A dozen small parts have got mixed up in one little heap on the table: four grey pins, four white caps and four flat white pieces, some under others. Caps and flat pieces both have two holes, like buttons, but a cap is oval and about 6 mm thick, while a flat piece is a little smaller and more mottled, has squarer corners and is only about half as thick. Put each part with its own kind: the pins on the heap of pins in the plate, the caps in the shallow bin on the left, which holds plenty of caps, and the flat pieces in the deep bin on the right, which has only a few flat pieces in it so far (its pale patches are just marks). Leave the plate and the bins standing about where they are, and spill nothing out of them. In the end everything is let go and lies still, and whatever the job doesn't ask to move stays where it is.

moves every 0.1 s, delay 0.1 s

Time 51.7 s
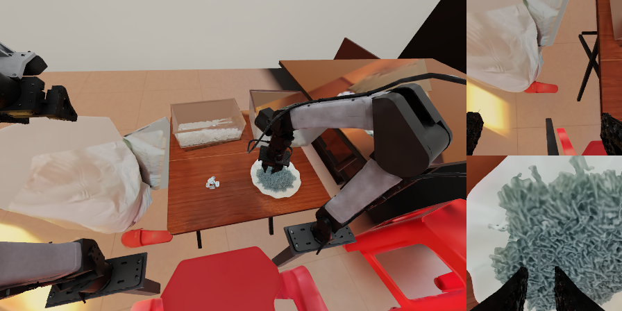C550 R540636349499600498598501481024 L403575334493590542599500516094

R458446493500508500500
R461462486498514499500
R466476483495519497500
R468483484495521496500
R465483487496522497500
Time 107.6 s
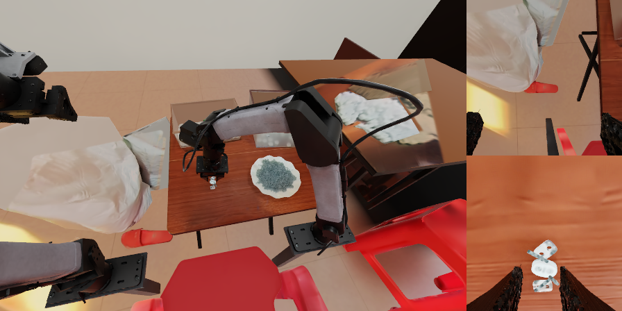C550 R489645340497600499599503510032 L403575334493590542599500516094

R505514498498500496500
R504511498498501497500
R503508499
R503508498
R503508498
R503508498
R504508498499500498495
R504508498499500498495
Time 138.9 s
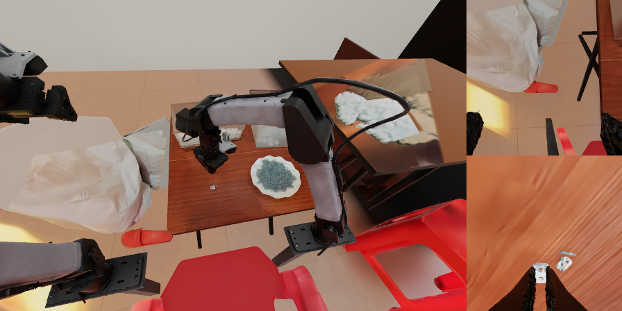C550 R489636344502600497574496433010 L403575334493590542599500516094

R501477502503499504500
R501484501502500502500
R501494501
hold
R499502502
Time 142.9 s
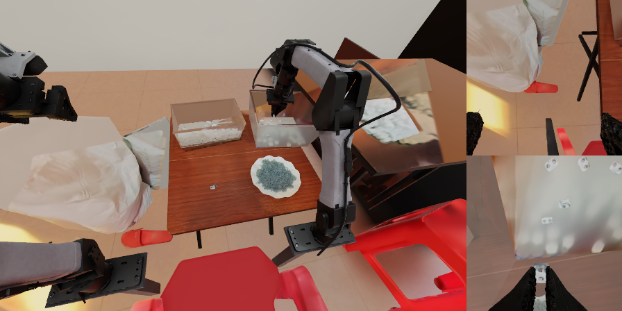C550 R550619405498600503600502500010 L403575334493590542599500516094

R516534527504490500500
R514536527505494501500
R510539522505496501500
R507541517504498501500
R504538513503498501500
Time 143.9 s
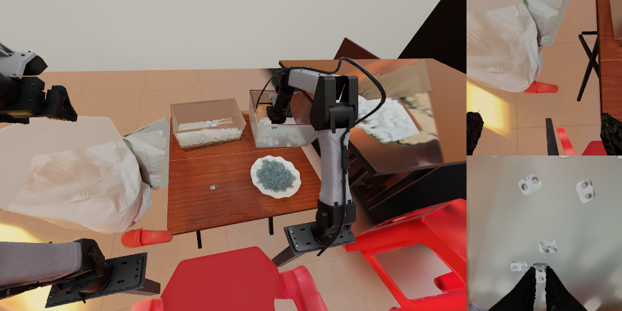C550 R555640412498600505600502509010 L403575334493590542599500516094

R501516508504500502500
R501516507504500502500
R501514506503500502500
R501511507503500502500
R501510507503500502500
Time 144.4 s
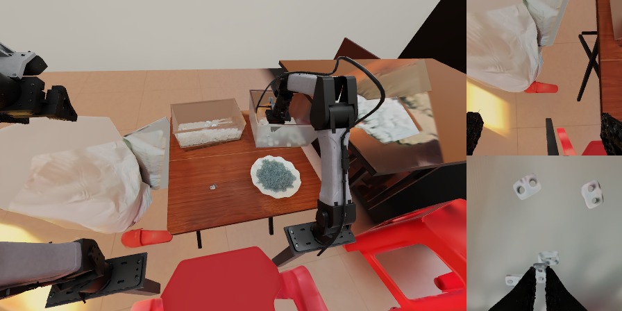C550 R555643412498600505600502509010 L403575334493590542599500516094

R501510506502500502514
R501510504502500501511
R501509504502500501505
R502509503
R502508503
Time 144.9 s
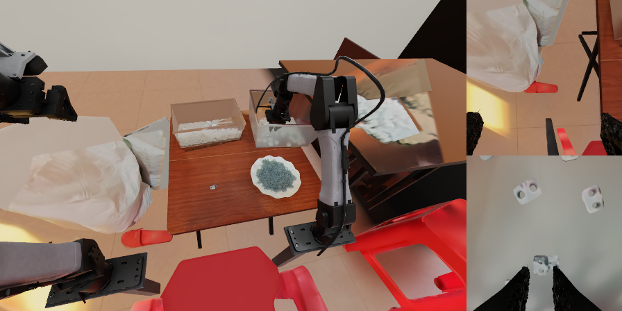C550 R555644412498600506600502509021 L403575334493590542599500516094

R501507504
R501505504
R501503503
R501503501
R500502499
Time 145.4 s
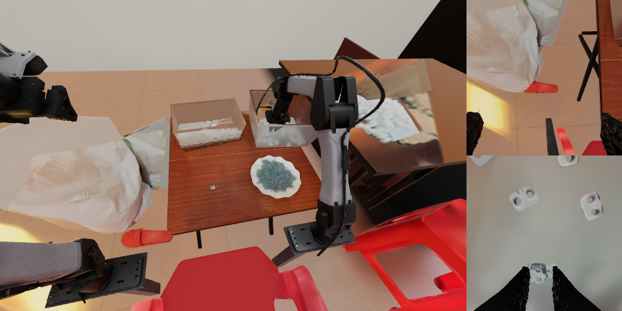C550 R556646413498600508600502509021 L403575334493590542599500516094

hold
hold
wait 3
R499477499498500501500
R499453499497500500500
R496432497
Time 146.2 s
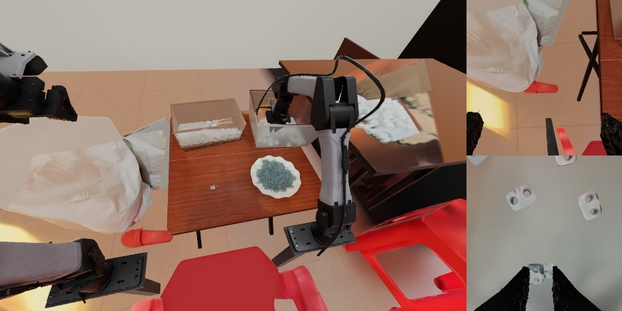C550 R556644414498600508600502509021 L403575334493590542599500516094

R493424489499500500500
R487430471498503501500
R481431460498505502500
R473422458504508504500
R477432470506507503500
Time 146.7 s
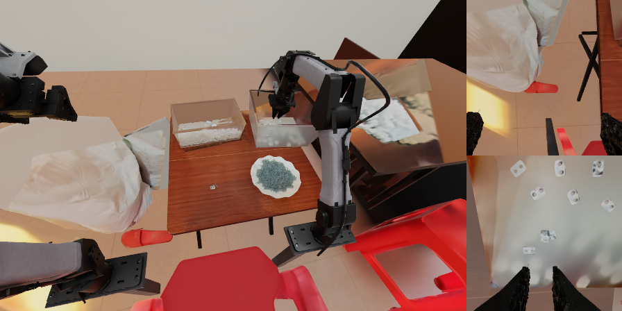C550 R552620411497600509600503507021 L403575334493590542599500516094

R477432471509509505500
R477445467506511505500
R472450461505513506500
R468460457502513506500
R467470457500514506500
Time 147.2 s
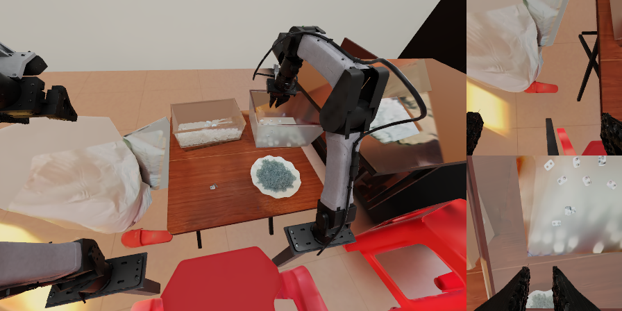C550 R543603402493598518600507500021 L403575334493590542599500516094

R470484459497515505500
R472494460495515504500
R474500461493515503500
R474501462494515502500
R475503463494516501500
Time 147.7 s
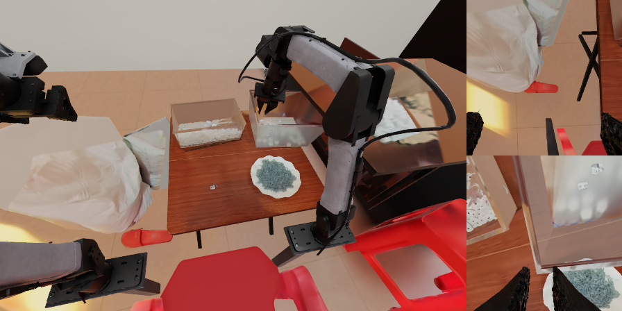C550 R530604387493599511599509487021 L403575334493590542599500516094

R476504464494516501500
R476504465494516500500
R476505467494516499500
R475506467495516499494
R476511466495516498494
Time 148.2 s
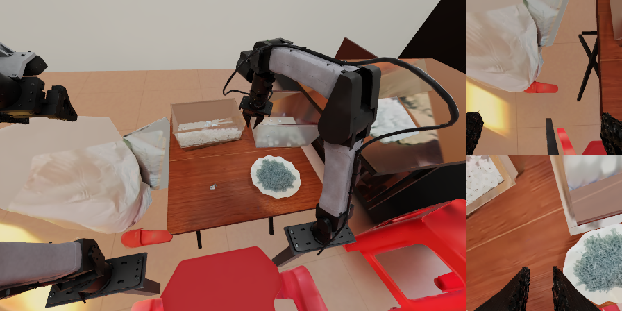C550 R520611375496600502596504473018 L403575334493590542599500516094

R477515466496516498500
R475515469498516499500
R474515471500516501500
R473513473502516502500
R473513473503516502500
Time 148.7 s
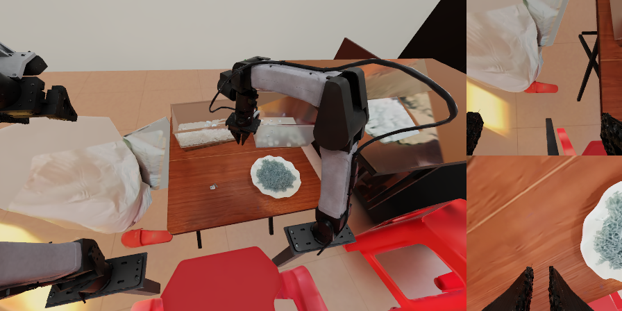C550 R513620364501600496592497462015 L403575334493590542599500516094

R471510474504516503500
R471509474504516504500
R471509474504516505500
R472509474504516505500
R471509474505516506500
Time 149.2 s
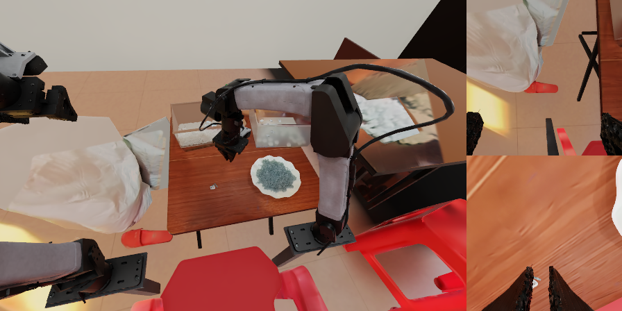C550 R502631351501600497586497449015 L403575334493590542599500516094

R470510474504514506500
R471509476504512506500
R478503484503509505500
R482504485502507504500
R485506486501506503500
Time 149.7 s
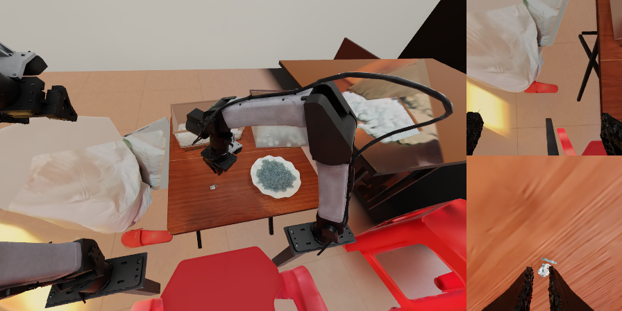C550 R494635343497600500582503443015 L403575334493590542599500516094

R487509484501505502500
R487509484500504501500
R492507488500504500500
R494507491500504500500
R496507492500503500500
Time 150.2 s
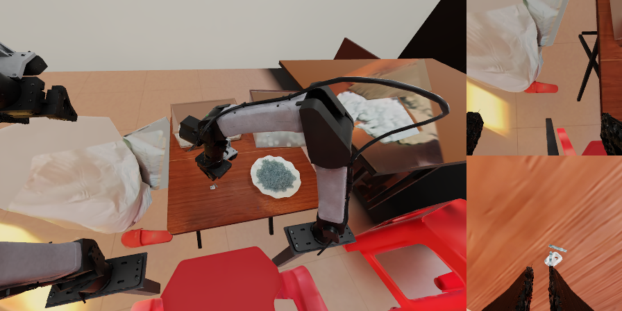C550 R490638339494600502580506441015 L403575334493590542599500516094

R496508491
R496508490
R496508490
R498507492499503499500
R499507493499503499500
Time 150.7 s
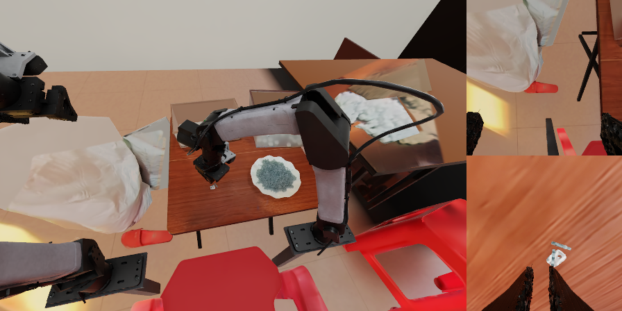C550 R488641337493600502580507441015 L403575334493590542599500516094

R500506494499503498500
R500504494
R500502494
R500501494
R500500494
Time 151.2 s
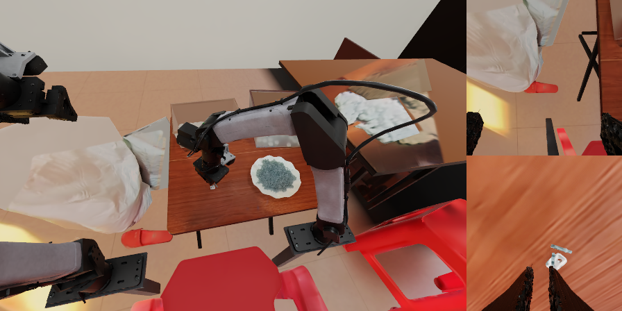C550 R488642337494600502580506440015 L403575334493590542599500516094

R500500494
R500500495
R501500497
R502500499
R502500500
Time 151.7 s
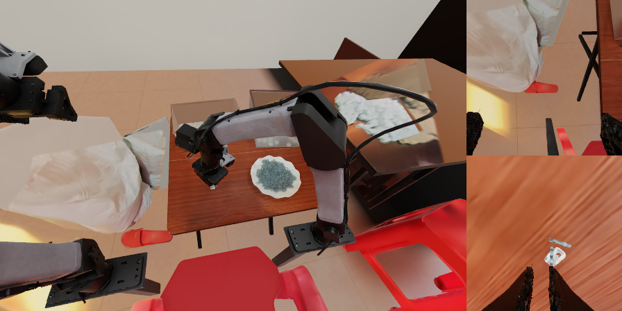C550 R487642336494600502579506439015 L403575334493590542599500516094

R502500500
R502499500
R502499500
R502499500
hold
hold
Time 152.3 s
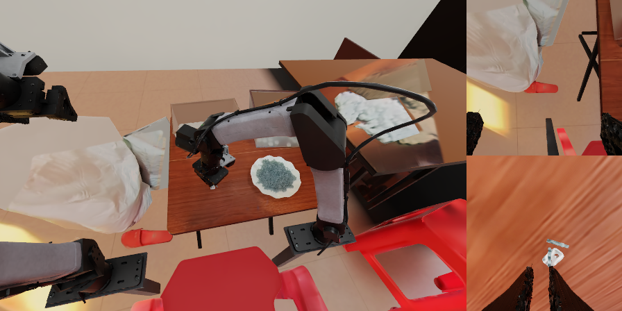C550 R488642336495600501579505438015 L403575334493590542599500516094

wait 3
R500503500
R501507500500499499500
R502509500499499498500
R503511499
R503512499499500497500
